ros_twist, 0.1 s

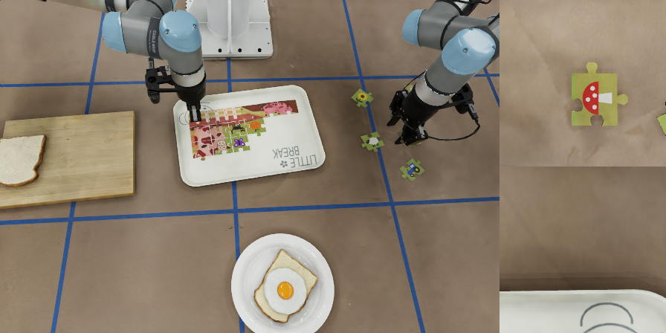R 332 -104 17, 0 -1 -100, -99 -10 0, 0. L 429 423 54, -1 0 -100, 99 11 -1, 53. Camera 852 -40 828, -41 8 -91, 8 100 5

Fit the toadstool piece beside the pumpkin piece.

right_twist: {linear: {x: 0.000, y: 0.000, z: 0.000}, angular: {x: 0.00, y: 0.00, z: 0.00}}
right_gripper: {position: 0.000}
left_twist: {linear: {x: 0.003, y: -0.005, z: -0.002}, angular: {x: -0.01, y: 0.00, z: -0.03}}
left_gripper: {position: 0.054}
